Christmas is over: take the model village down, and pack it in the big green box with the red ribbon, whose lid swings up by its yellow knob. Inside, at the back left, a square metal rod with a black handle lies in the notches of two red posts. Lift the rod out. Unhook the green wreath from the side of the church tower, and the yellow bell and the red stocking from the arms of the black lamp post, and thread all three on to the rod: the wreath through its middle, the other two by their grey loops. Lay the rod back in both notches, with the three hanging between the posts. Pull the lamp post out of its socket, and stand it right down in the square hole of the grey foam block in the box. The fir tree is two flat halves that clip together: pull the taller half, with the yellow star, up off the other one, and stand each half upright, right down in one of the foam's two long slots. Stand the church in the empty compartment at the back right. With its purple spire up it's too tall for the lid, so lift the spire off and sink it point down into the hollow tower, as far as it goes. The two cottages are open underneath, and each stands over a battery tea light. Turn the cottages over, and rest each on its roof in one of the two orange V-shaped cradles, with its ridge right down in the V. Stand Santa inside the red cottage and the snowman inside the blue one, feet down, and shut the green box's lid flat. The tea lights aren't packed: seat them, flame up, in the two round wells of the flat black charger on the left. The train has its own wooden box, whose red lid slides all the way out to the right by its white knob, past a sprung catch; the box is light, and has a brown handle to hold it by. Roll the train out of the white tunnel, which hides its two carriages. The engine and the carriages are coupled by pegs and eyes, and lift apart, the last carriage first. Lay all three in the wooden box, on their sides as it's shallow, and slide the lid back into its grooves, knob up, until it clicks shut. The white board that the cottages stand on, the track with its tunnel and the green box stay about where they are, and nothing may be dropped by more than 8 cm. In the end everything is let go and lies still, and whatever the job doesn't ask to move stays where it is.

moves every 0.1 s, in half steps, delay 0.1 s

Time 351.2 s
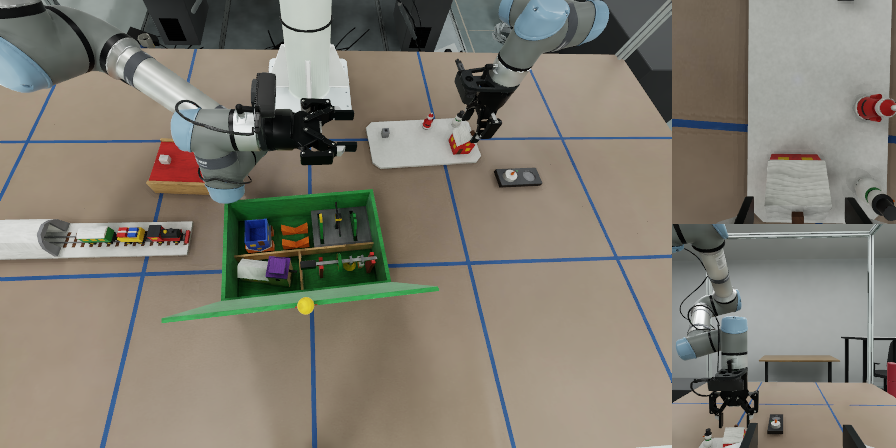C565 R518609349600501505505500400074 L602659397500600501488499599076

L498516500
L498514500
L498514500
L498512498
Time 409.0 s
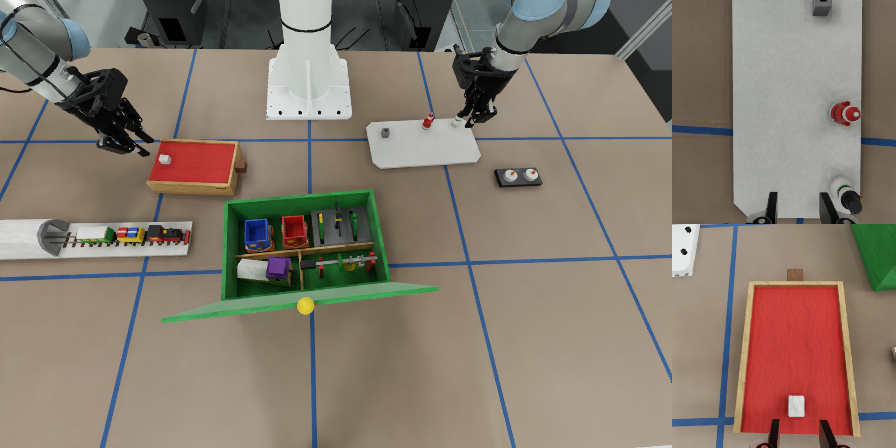C565 R393651367534594500500500400037 L599654403500600500489500599038

L461496525
L461496525
L459496525
L459496525
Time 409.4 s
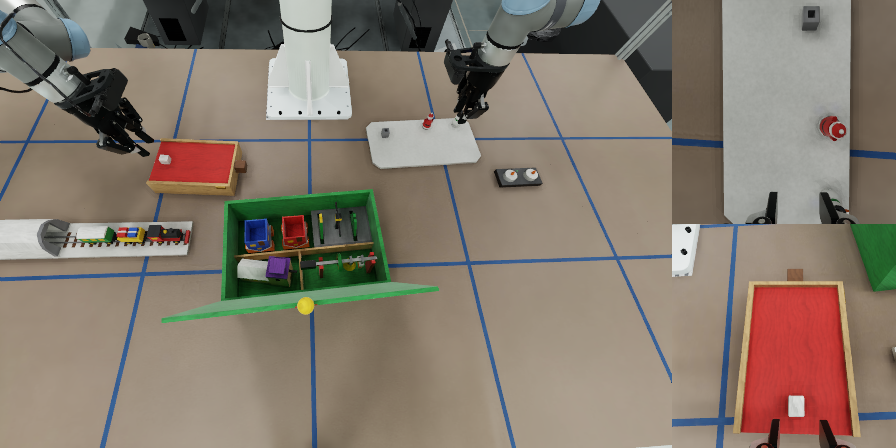C565 R393651367534594500500500400037 L594653406500600500489500599038

L461496525
L463496524
L465496522
L468496521
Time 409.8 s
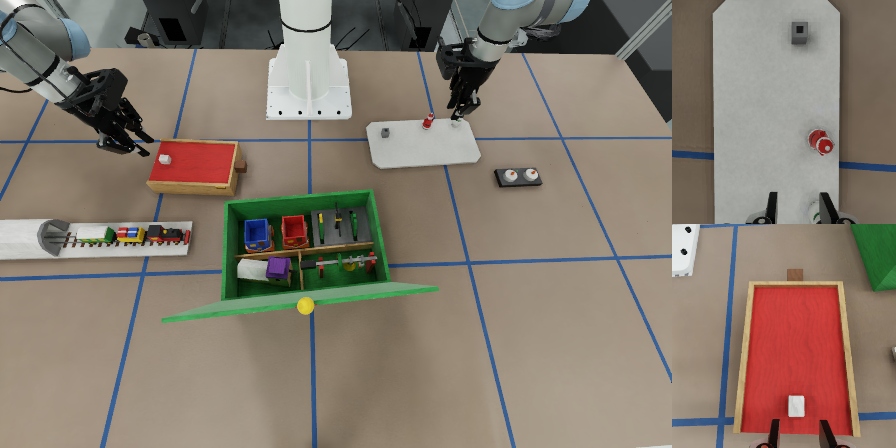C565 R393651367534594500500500400037 L589653409500600500489500599038

L470496519
L477498516
L479498514
L479498512
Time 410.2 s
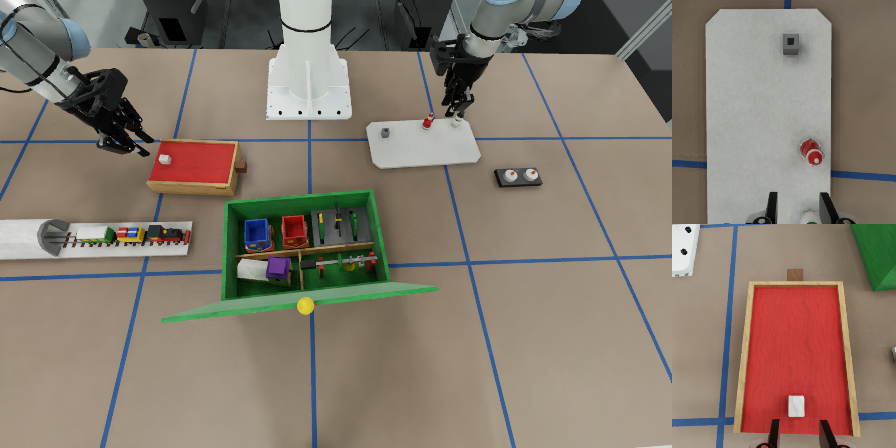C565 R393651367534594500500500400037 L586652411500600500489500599038

L481498513
L482498511
L484498511
L484498509
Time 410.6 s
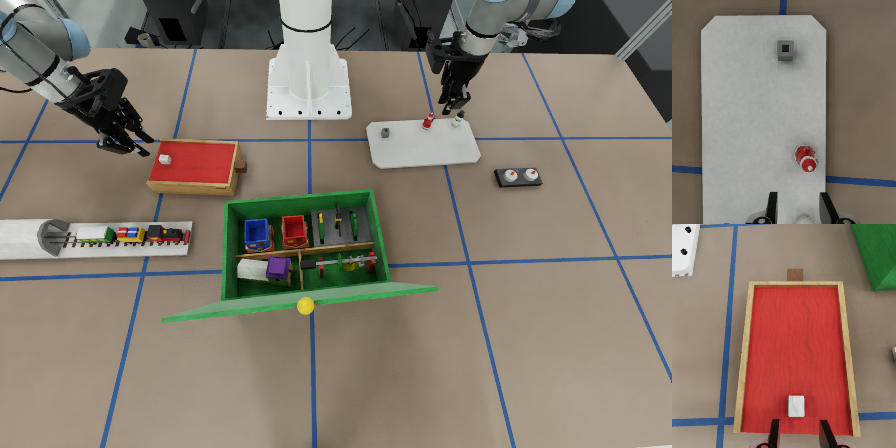C565 R393651367534594500500500400037 L584652412500600500489500599038

L486498510
L486498508
L488500508
L489500506
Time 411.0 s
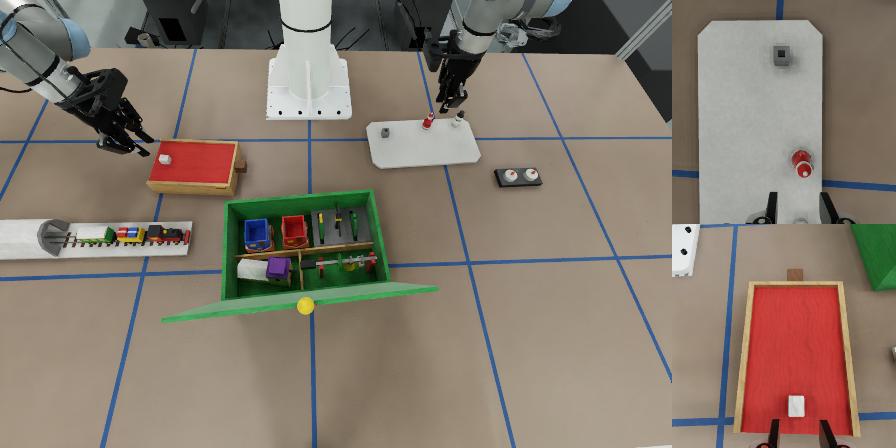C565 R393651367534594500500500400037 L583652413500600500489500599038

L491500506
L491498506
L491498506
L491498504
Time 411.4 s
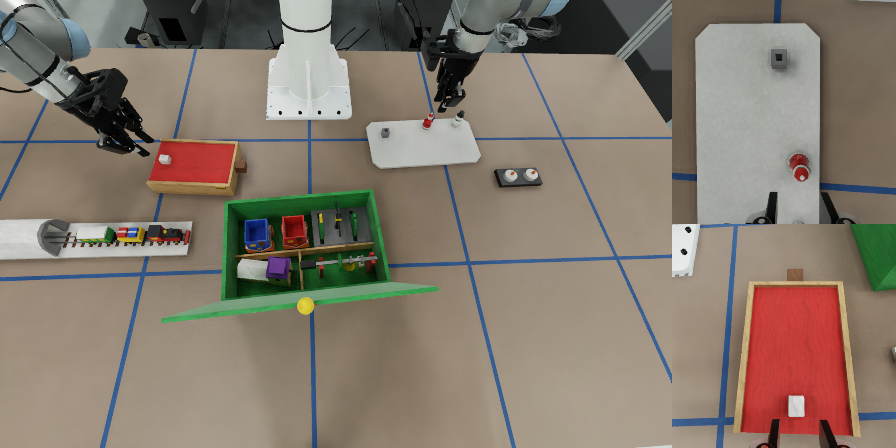C565 R393651367534594500500500400037 L581652414500600500489500599038

L493498505
L493500505
L493500505
L493500505
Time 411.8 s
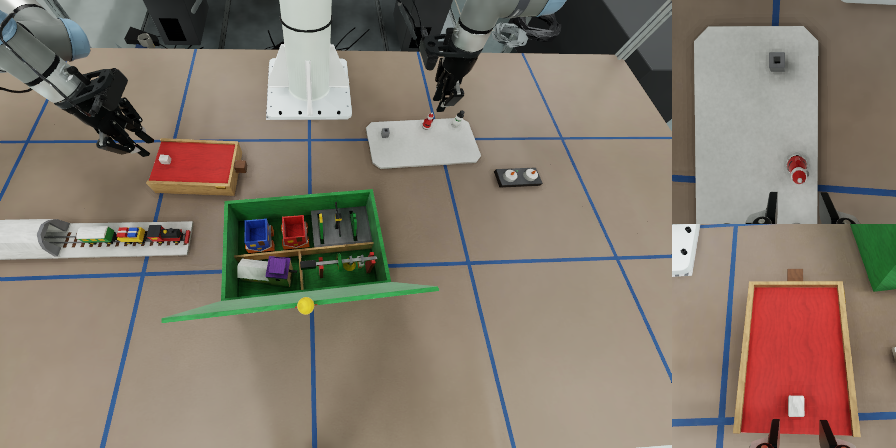C565 R393651367534594500500500400037 L581652415500600500489500599038

L491500506
L491498506
L493498505
L495498503
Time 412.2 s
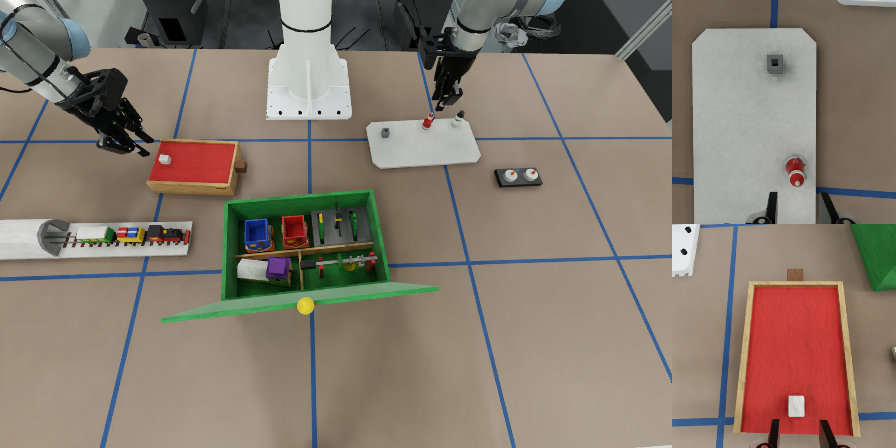C565 R393651367534594500500500400037 L580652415500600500489500599038

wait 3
L500510500
L500520500
L500528500
L502532500
